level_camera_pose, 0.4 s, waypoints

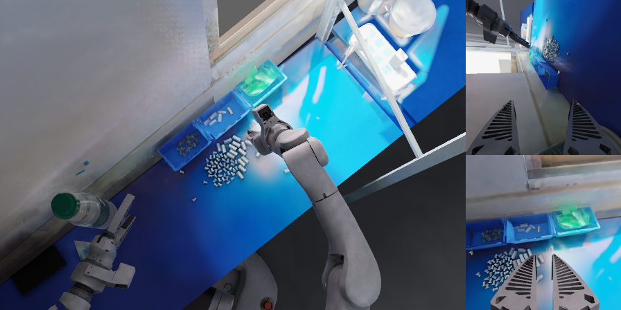R 68 1280 362, -24 89 39, 85 0 53, 34. L -282 1243 125, 35 37 86, -16 93 -33, 119. Camera 1393, 0 98 22, 100 0 0
R517820340476589539585500553034 L429811281535537586484593467119

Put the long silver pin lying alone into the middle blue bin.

R545832311490596525592500540035
